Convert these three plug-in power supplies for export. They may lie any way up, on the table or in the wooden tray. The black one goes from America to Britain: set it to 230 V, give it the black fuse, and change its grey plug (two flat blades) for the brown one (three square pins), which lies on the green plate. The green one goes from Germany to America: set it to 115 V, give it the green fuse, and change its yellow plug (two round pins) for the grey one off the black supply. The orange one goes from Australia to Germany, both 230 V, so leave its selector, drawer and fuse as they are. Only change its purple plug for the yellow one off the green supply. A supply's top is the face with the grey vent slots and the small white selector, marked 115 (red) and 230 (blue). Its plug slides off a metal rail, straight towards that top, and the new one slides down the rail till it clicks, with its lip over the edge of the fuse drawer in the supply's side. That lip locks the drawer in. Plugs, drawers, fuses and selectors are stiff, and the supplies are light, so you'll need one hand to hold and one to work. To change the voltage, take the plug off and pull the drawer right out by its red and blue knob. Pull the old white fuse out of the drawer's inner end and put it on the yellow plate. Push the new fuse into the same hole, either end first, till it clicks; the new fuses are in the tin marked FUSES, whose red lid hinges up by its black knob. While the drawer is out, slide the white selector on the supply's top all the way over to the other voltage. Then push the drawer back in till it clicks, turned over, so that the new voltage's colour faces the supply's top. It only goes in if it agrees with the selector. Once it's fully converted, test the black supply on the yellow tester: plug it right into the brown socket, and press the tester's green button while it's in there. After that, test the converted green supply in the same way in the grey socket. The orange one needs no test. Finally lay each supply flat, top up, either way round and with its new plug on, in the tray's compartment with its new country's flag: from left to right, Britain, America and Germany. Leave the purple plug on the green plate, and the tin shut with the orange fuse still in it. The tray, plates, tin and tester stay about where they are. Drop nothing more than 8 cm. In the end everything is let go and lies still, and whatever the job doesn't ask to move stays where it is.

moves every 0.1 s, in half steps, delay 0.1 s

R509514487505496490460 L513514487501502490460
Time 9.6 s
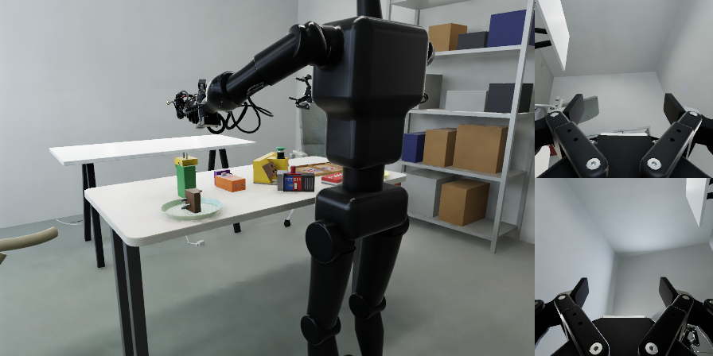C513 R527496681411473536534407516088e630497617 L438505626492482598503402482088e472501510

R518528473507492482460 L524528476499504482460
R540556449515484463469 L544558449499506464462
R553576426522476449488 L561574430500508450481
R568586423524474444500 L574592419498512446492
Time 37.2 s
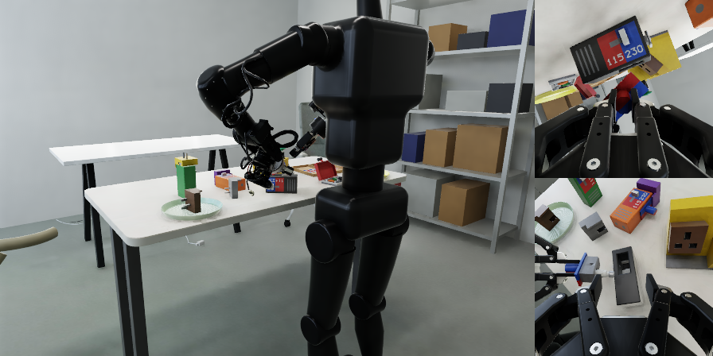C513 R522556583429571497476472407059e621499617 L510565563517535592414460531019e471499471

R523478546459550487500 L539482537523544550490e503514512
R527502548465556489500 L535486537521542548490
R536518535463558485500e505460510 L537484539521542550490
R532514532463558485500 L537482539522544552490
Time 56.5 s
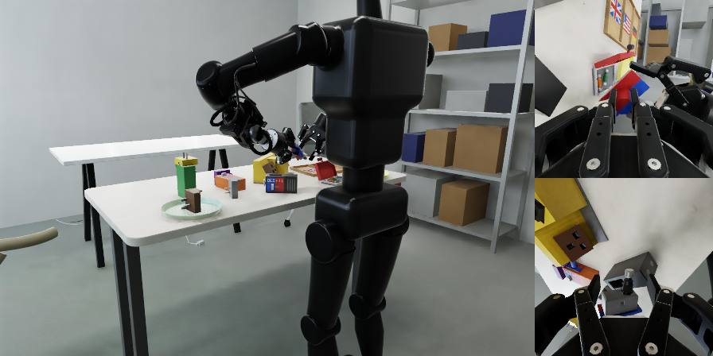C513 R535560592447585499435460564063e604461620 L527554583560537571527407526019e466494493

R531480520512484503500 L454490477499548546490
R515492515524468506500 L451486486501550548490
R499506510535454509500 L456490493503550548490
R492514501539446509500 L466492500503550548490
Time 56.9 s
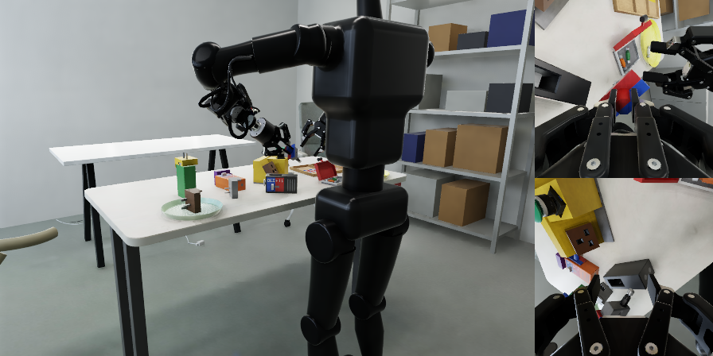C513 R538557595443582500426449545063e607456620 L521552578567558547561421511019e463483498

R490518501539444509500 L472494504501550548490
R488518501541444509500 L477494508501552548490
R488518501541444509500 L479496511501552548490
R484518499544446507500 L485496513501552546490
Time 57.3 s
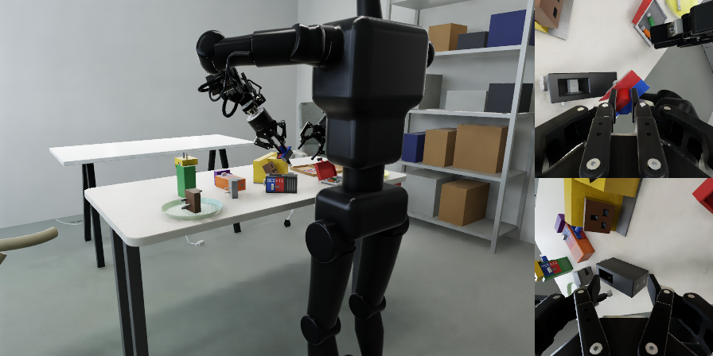C513 R535559594437577498423437494063e598455617 L515552577555580522583447483019e465473510

R484518499545448509500 L485498513499554546490e542434587
R481518491545448509500 L487498513499554546490e554426588
R481520489547450509500 L481496515500554550490
R475518480549452510500e446528470 L485498513501552546490
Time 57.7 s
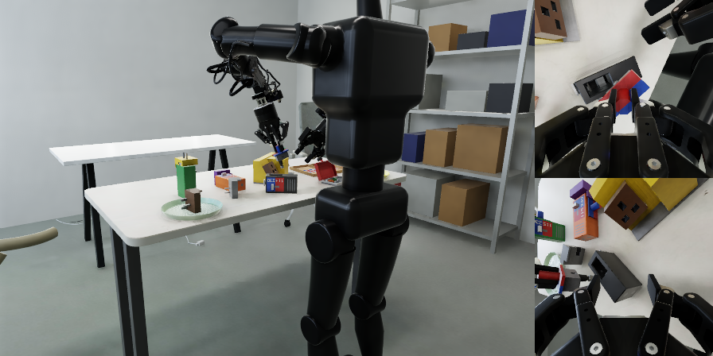C513 R531563593432573498439442446063e587457612 L512553578530595504583476450019e473462526

R476522474551456510500e465538481 L487498513499552544490
R470522466553460514500 L489506509499540536490e570454555
R467522460555464516500 L493514510500530528490e565462545
R458518469563466521500e519606515 L492522503499518518490
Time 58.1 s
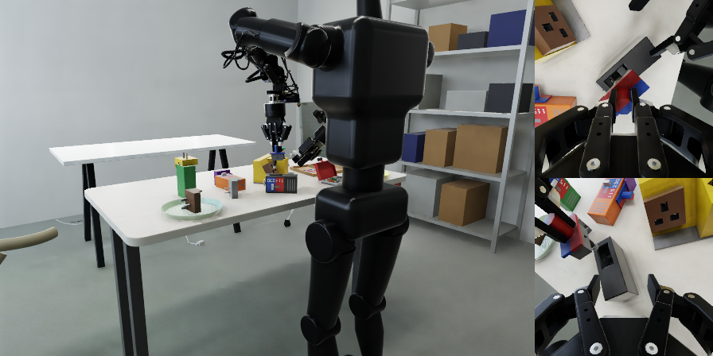C513 R526567586428569499466463414063e582466610 L509554580503600498567496426019e484455537

R450516464570464525500e481598481 L500528504500506506490
R454512465559470522500e457570461 L496518502
R467508464541476517500e451532456 L498506500e516488507
R490508477514490505500 L498500504e516482505
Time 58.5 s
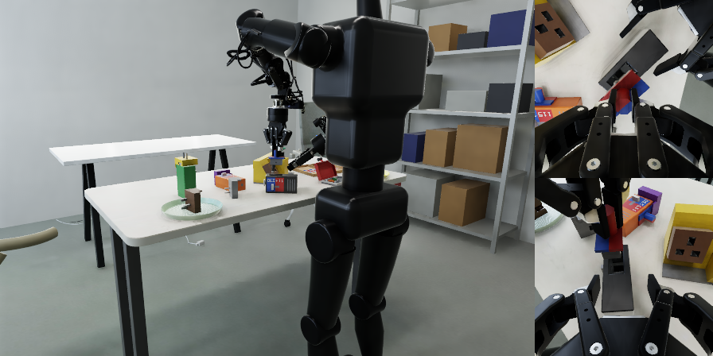C513 R519569581419559507488496401063e580479609 L509558580498600497563499422019e489455541

L494498506
L496500504
hold
hold
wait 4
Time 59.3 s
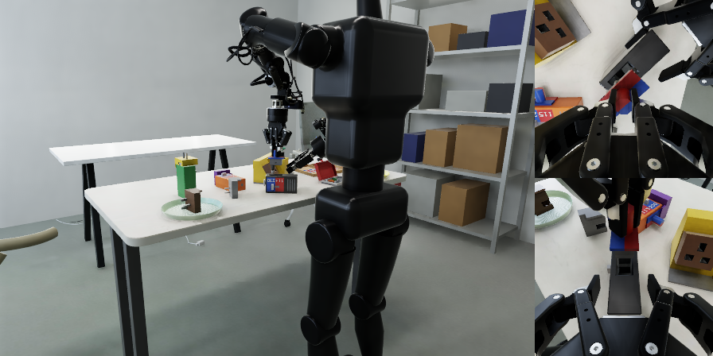C513 R518570579419558506491499400063e578481606 L509558580498600497563499422019e491453541

R494516502500500500500
R488532501
R482538499e522546506
R476536498e527550510
R476526504
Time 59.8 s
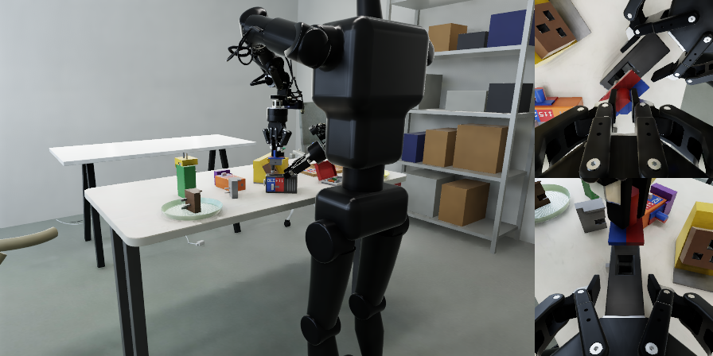C513 R515576579419558506492499400063e579486606 L509558580498600497563500422019e491453541

R478520502
R488510499
R496502496e514514507
Re514510507
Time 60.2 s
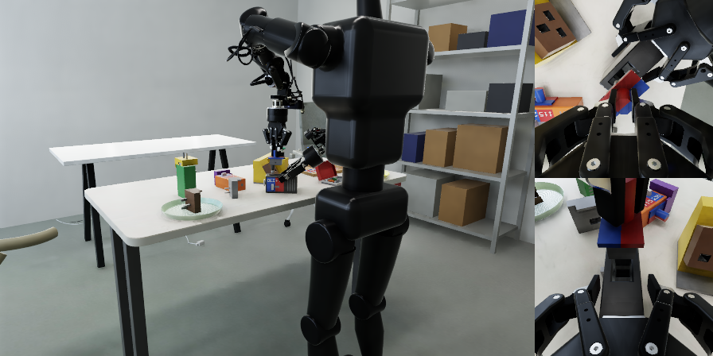C513 R511579580419558506492499400063e581490606 L509558580498600497563500422019e491453541

hold
hold
hold
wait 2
R500500500500500500460
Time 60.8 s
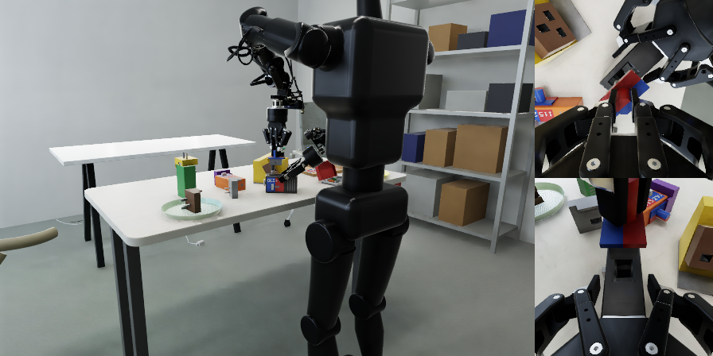C513 R511579580419558507491499400063e582491607 L509558580498600497563500422019e491453541

R500500500500500500460
R500500500500500500460
R500500500500500500460e529520514
R500500500500500500460e537526517 L500512500502500498490e510496505
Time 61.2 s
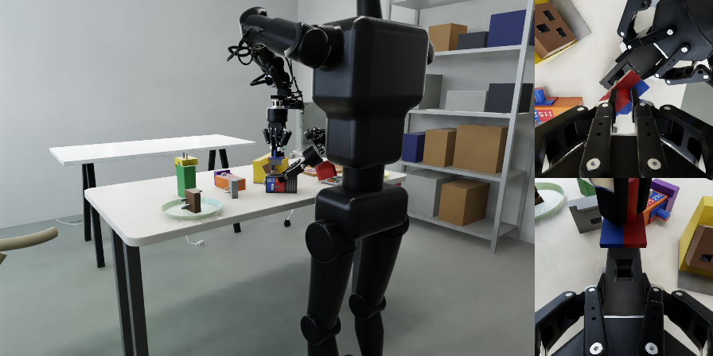C513 R511579579419558506492499400045e583491607 L509558580498600497563500422019e491453541

R502502506498504500460 L500524500e508502507
L498532496502502500490
L504538496502500496490
Re539528511 L504536494
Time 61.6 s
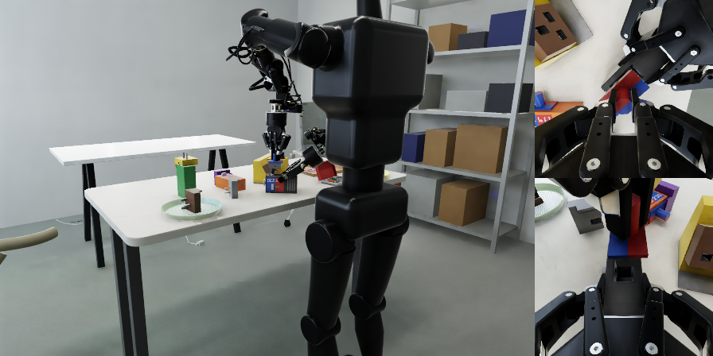C513 R511579580419558506491498400045e587494609 L508562581499600500563501422019e491454542

Re543530513 L502530496
R504500506 L502526498
L500526498
L500522498
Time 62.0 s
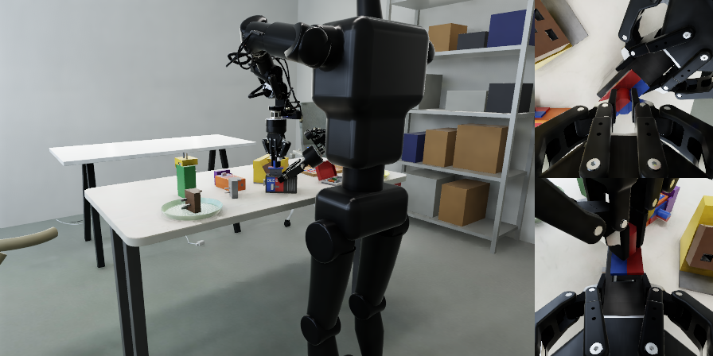C513 R511579580419558506491498400045e591497610 L508568580500600500564500423019e491459543

Re530522504 L502522500
Re526520504 L502512500
L502504500
hold
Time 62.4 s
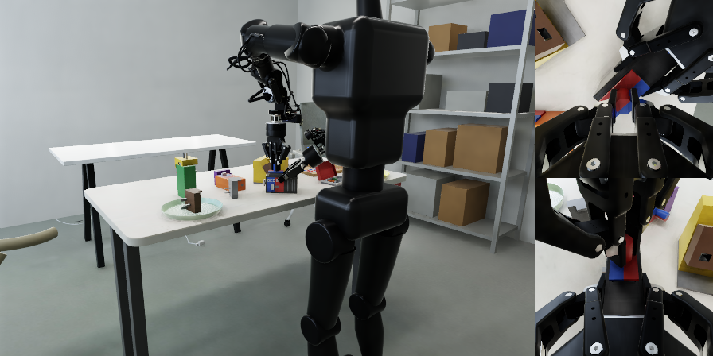C513 R511579580419558507491498400046e593499610 L509571580500600500564500423019e491461544

hold
L502508500
L502512500
L500514500
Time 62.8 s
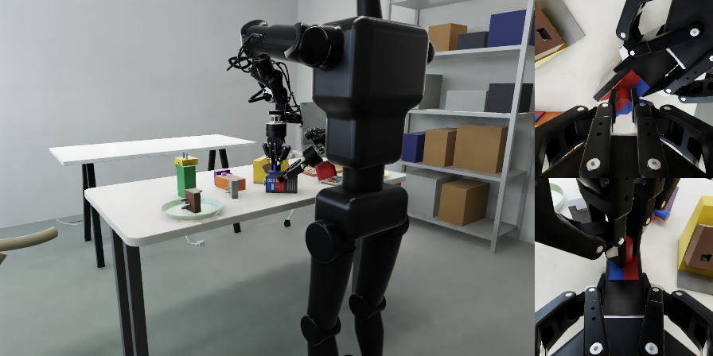C513 R511579580419558507491499400046e594499610 L509571580500600500564500423019e491461544

L500516500
L500514500
L500512500
L500508500
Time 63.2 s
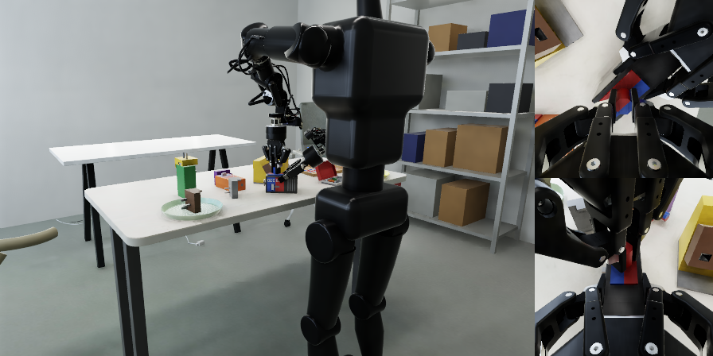C513 R511579580419558507491499400046e594499611 L509573580500600500564500423019e491463544

L500508498e494512498
L500508498e494512498
L500508498
L500508498
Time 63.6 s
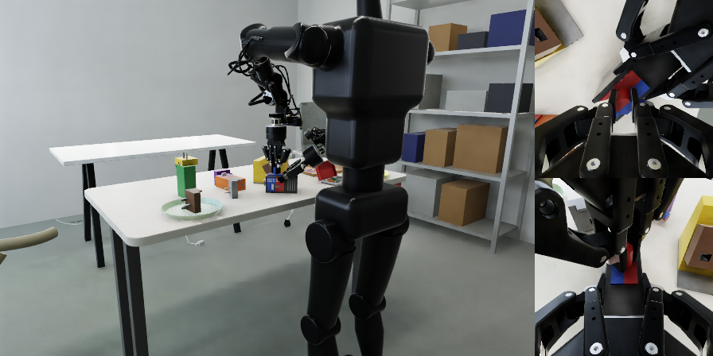C513 R511579580419558507491499400046e594499611 L509573580500600500564500423019e490464544

L500508498
L500508498
L500508498
L500508498
L500508498
L500508498
L500508498
L500508498
L500504498500502500524
L500500498500502500524
L500476498500500500519
L500452498
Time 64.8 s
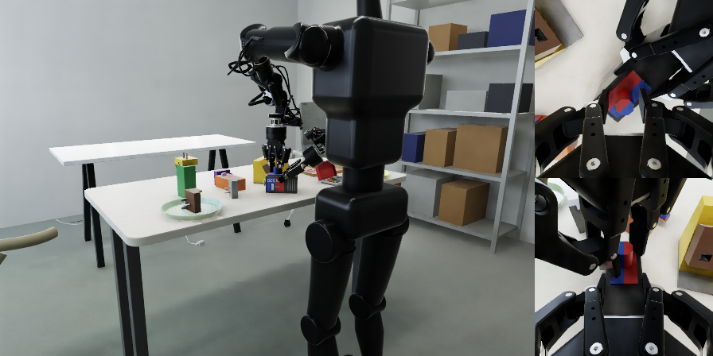C513 R511579580419558507491499400045e594499611 L508573580500600500563500423039e489463543

L489446487510492499500
L476452470520484497500
L454472439534468496500
L440488419546456495500
